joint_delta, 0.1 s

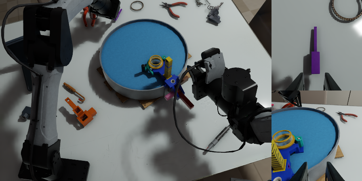R joints 36 87 20 50 1 1, 319 -75 126, 79 54 -29, 56 -83 0, 23. L joints -6 143 121 -39 4 8, 594 231 47, 48 -12 -87, -24 -97 0, 25. Camera -88 -1 737, 46 12 -88, 13 -99 -7

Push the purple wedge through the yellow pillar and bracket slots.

R500500500500500500499 L495522503519498495501
